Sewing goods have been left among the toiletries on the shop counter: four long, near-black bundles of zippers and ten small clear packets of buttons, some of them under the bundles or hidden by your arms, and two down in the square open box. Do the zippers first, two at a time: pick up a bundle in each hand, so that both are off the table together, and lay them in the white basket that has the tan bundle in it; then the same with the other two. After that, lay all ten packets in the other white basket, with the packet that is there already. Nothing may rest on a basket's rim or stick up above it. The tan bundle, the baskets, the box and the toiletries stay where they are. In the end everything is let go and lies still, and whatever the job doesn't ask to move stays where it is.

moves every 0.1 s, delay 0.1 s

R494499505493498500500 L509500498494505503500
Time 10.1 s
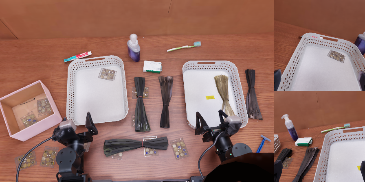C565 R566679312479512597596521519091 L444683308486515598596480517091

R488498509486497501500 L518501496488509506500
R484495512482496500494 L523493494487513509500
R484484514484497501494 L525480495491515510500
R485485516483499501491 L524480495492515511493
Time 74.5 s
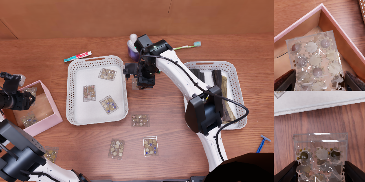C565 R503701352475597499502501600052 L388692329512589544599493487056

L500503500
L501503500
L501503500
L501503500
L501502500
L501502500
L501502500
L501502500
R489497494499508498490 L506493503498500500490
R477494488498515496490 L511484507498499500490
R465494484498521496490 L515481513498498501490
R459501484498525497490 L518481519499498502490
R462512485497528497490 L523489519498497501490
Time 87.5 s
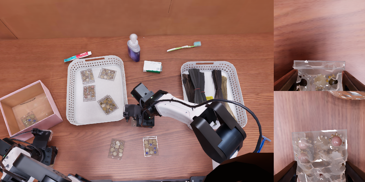C565 R503724317475597500502501600052 L408723281503596529600499491052

R497496502500498500460 L497495497495500502460
R497488503501498500490 L493487499496500503490
R497472503 L492472500497500503490
R496457504502498502490 L489457503498500505490
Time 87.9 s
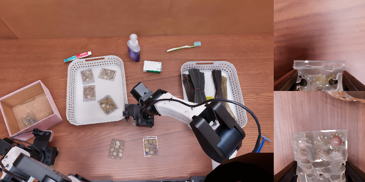C565 R503724317476597498502502600052 L410722279507597525599496491052

R492443507504498504490 L485444506501500508490
R489431511506499506490 L486440507502500508490
R488434512507499507490 L489449506501501506490
R489444511507499506490 L490458506501501506490
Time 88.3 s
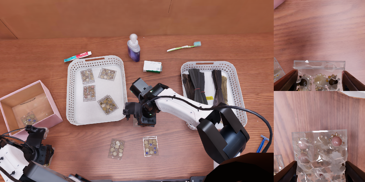C565 R505713315480598494502506600052 L409708279507597524599495491052

R492461508506499505490 L491472505501500506490
R492471507505499505490 L493481504501500506490
R493475506505498505490 L494486504501501505490
R492475506505498505490 L494488503500500505490
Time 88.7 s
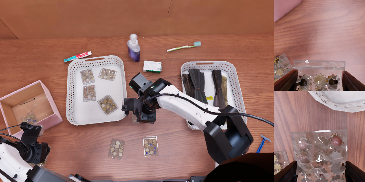C565 R504708316480598496502505600052 L408702280506597524599496491052

R492476506505499505490 L494488504501500505490
R492476506505499505490 L493487504501500505490
R494479505504499505490 L495489503500500504490
R496486503503499503490 L497494502
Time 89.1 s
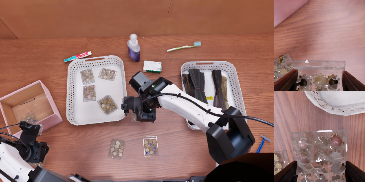C565 R503704317478597498502503600052 L407700280504597525600498491052

R498495500
hold
R500502499
R500502499
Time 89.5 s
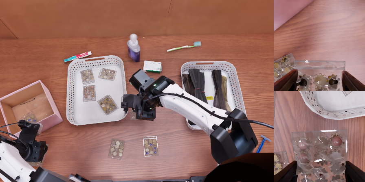C565 R503701318476597500502500600052 L407699280503597524600500491052

hold
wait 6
R490500502498507497490 L505488506
R481499505497515495490 L510475512498499500490
R470500514498523495490 L513477522498497501490
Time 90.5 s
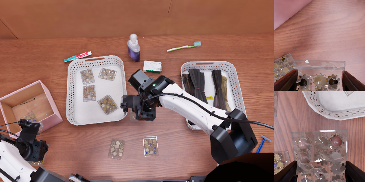C565 R501700317477597499503501600052 L408697281504597523599498489052

R468506519498529495490 L513487528498495500490
R469509522499532495490 L515500528497493498490
R469510523500533495490 L515506527496492497490
R469511523500533496490 L516510525496492497490
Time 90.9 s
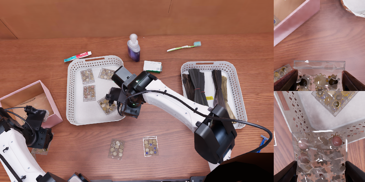C565 R489699322479598503524502597052 L414692291503598522599499488052

R469513523501533496490 L514511525497492498490
R470516523501534497490 L513510523497492498490
R470518523502534497490 L513510522497493498490
R471522523503533500490 L511510521497493499490
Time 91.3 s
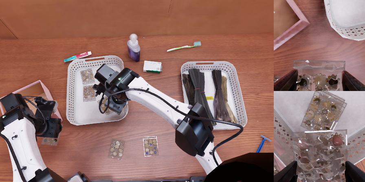C565 R477700327482598509550502587052 L420694299504598520600497491052

R471526523505533502490 L511509521497494500490
R478533520504531502490 L509509519497494500490
R482539519504530502490 L509509518498494500490
R492544513501522498490 L507509517498494500490
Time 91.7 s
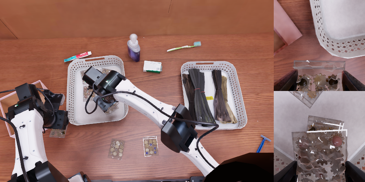C565 R467706332482597516571501570052 L425695306504598519600497494052

R500545509499515495490 L507509516498495500490
R503537507500510496490 L506509515498495500490
R503529506502507497490 L506509514498496500490
R504520506502505498517 L505507512499496500490
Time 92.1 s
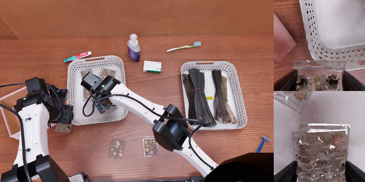C565 R465716333485597518579501561052 L429696311504598518600497497052

R508519502501504496517 L504505511499497501490
R506513503501504497514 L502503509500497501490
R505509503501504497500 L502502508
R505498505501504497500 L499503505
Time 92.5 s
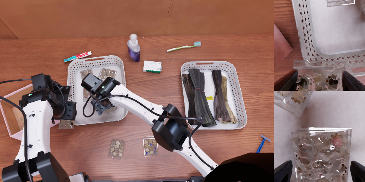C565 R465718334485597518580501560067 L431696314503598519600497498052

R505487506501503498500 L498504504
R503481507503503500500 L497506502
R504486506503504500500 L497506501
R507487505502504500500 L497506501
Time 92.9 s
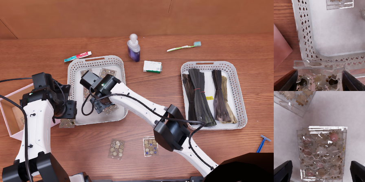C565 R465713334485597518580501560067 L431695315503598520600497500052

R506483505503504501500 L498506501
R506480505503504501500 L498505501
R507478505503504501500 L498503501
R507481505503504501500 L499502501
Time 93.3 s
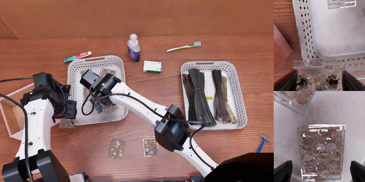C565 R466711333485597518580501560067 L431697315502598518600497500052

R506482506503504502500
R506481505503504501500
R507484505503504501500
R507489505502504500500
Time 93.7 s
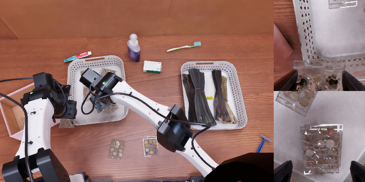C565 R466707333484597519580502560067 L431697315502598518600498500052

R506491505502504500500
R506493505502504500500
R506493505502504500500
R506493505502504500500
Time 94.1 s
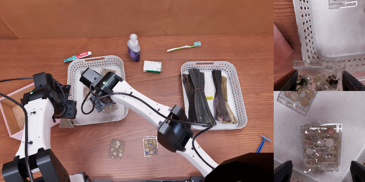C565 R466706333483597519580502560067 L431697315502598518600498500052

R506494505502503500500
R505498504502503499500
R503501503
R501503502
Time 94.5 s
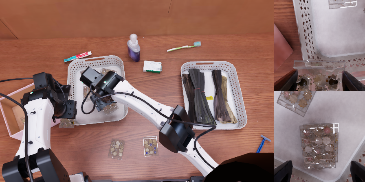C565 R467704333484596521582501558067 L431697315502598518600498500052

R500502502
R500502501
hold
hold
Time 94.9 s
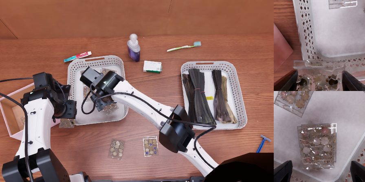C565 R467704334485596522582500557067 L431697315502598518600498500052

hold
hold
R506491492499503499500 L508502511500499500490
R512481484498506498500 L517505523500498500490
R520478477499509498500 L523507531500496500490
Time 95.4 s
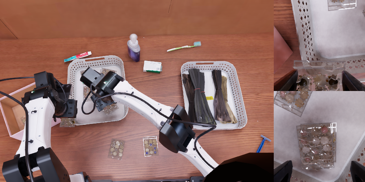C565 R468704333486597521583500556067 L432697318502598519600498500052

R523477474500511500500 L523507531500495500490
R524484471501511501500 L521506531500493501490
R525492469500511501500 L520506532500493501490
R527499468500511500505 L521507532500493501490
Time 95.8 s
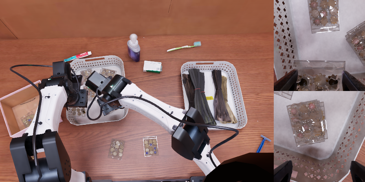C565 R477698325489597522588499547067 L441700329502598519600498501052

R528501468500512500505 L520507532500493501490
R527501468500512500507 L521507532501493502490
R527500469500512500500 L520508532501493502490
R526500470501512501506 L520510531501493502490
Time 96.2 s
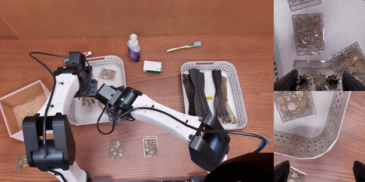C565 R488699315492597523593499536075 L448703341500598520600499505052

R527501470501512501500 L519513531501493502490
R527501470501512500505 L517519528501494502490
R527501471501512500500 L516525525501494502490
R525503473501512501500 L510534513499495503490
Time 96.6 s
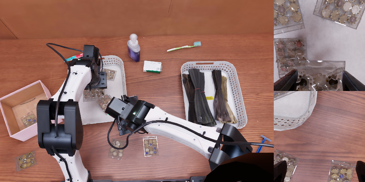C565 R498699305495597524597499525081 L456708352498598522600500509052

R525504474501511501500 L506540504497496503490
R518504480501509500500 L501533497496497502490
R518509480501509500500 L498532490495497502490
R521515478501510500500 L496537486494498502490
